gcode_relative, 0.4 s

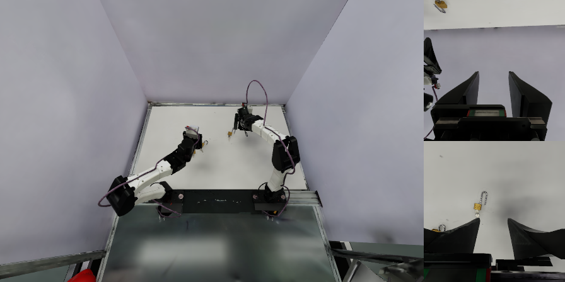R 429 -168 137, 64 -9 -76, -13 -99 1, 69. L 299 127 218, 95 -22 -21, 22 98 -3, 50. Camera -198 40 992, 52 0 -86, 0 -100 1

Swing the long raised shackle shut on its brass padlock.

T1 G91 G1 X19.2 Y10.1 Z-26.7 A1.1 B6.7 C-2.4 S68.0
T2 G91 G1 X5.6 Y-38.5 Z-29.1 A1.0 B1.4 C-2.0 S49.6
